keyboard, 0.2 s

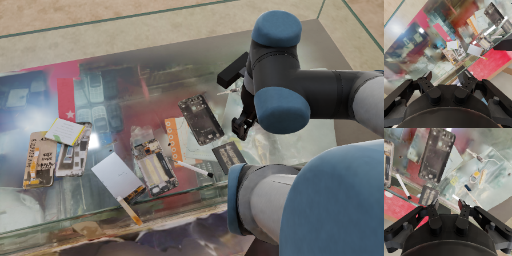R 135 644 417, 0 100 0, 70 0 72, 54. L -398 392 370, 0 100 -1, 88 0 -47, 85. Camera 701, 0 84 54, 100 0 0

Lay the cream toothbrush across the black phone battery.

R> d22 f1 w17 q14 x26
